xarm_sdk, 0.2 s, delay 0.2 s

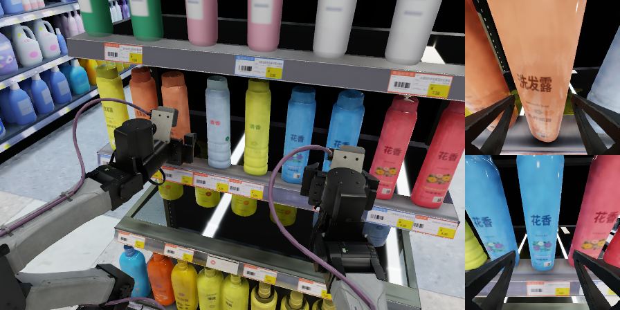R 272 -197 363, 100 1 -3, 1 -100 0, 85. L 317 196 357, 100 1 -7, 1 -100 -2, 85. Camera -325 -160 765, 80 26 -55, 31 -95 0
right.set_servo_cartesian([271.6, -197.4, 362.7, -171.9, -88.4, -7.6])
right.set_gripper_position(803)
left.set_servo_cartesian([316.8, 196.1, 357.0, -164.7, -85.6, -14.5])
left.set_gripper_position(802)

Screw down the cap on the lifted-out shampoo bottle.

right.set_servo_cartesian([245.2, -200.8, 368.1, -171.4, -89.3, -9.0])
right.set_gripper_position(811)
left.set_servo_cartesian([313.8, 193.5, 370.1, -161.5, -88.4, -18.8])
left.set_gripper_position(805)
